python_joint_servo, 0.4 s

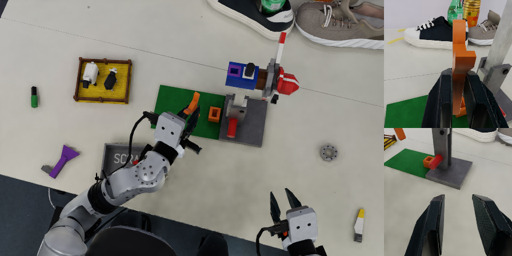R joints 74 -92 -24 -30 69 -33 5, 232 -203 128, 83 46 -31, 49 -87 2, 27. L joints -27 17 -29 -29 -39 38 40, 354 12 157, 96 -26 -12, -25 -97 7, 10. Camera 79 -60 947, 28 8 -96, 27 -96 0
right.servo_j([1.297, -1.602, -0.415, -0.522, 1.198, -0.584, 0.088])
right.gripper.move(0.027)
left.servo_j([-0.476, 0.303, -0.507, -0.507, -0.677, 0.672, 0.691])
left.gripper.move(0.010)

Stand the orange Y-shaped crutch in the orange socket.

right.servo_j([1.377, -1.513, -0.755, -0.509, 1.383, -0.300, 0.230])
right.gripper.move(0.028)
left.servo_j([-0.616, 0.027, -0.591, -0.038, -0.484, 0.542, 0.872])
left.gripper.move(0.000)
